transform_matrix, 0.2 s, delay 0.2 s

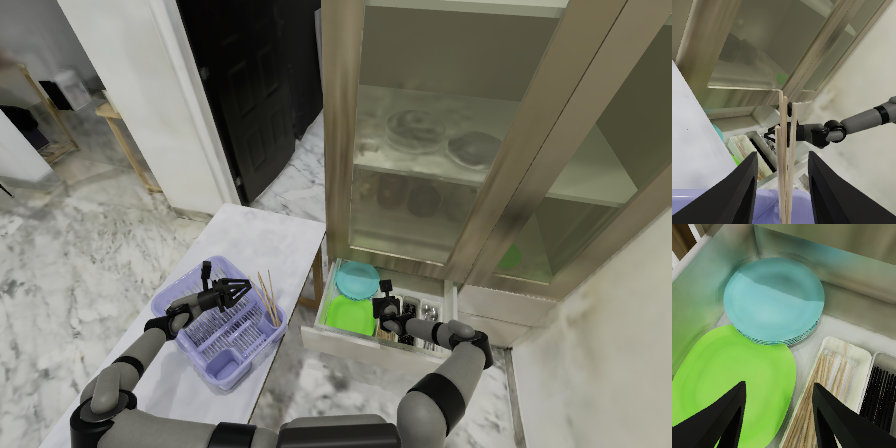R 518 -194 -117, 74 13 -66, 12 -99 -5, 42. L 430 253 179, 42 -91 -5, -76 -38 53, 32. Camera -59 7 986, 67 -3 -74, -4 -100 0
right matrix: 0.659 0.122 0.742 0.518 0.041 -0.991 0.127 -0.194 0.751 -0.053 -0.658 -0.117; gripper: 0.042
left matrix: 0.499 -0.757 0.421 0.430 0.183 -0.382 -0.906 0.253 0.847 0.529 -0.052 0.179; gripper: 0.032

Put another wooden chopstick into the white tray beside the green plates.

right matrix: 0.608 0.206 0.767 0.509 0.068 -0.976 0.209 -0.168 0.791 -0.075 -0.607 -0.072; gripper: 0.043
left matrix: 0.493 -0.760 0.424 0.437 0.185 -0.385 -0.904 0.240 0.850 0.524 -0.049 0.179; gripper: 0.014
